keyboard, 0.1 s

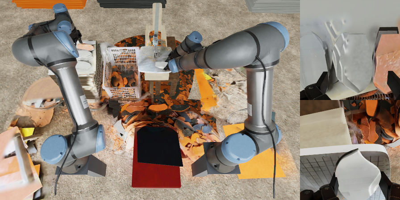R 96 926 795, -49 87 8, -17 0 -99, 61. L -547 910 965, -1 100 0, 16 0 99, 88. Camera 936, -1 87 49, 100 2 0

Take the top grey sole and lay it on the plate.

R> x40 L> d1
